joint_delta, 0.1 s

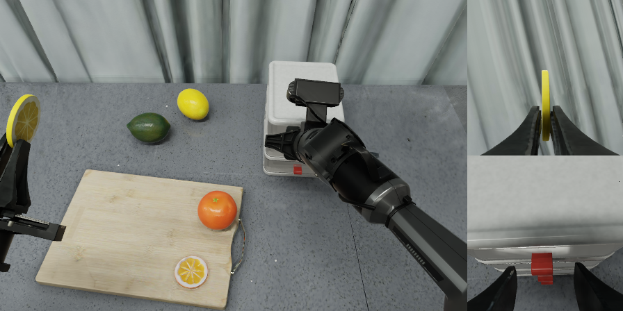R joints 30 105 -91 -27 43 48, 449 -110 130, 68 -2 -73, -5 -100 -2, 38. L joints -1 39 -34 34 -29 -23, 246 233 347, 90 -21 39, -13 -97 -23, 5. Camera 2 4 653, 62 2 -78, 3 -100 0

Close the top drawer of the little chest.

R535452602445476584499 L500500500500500500496
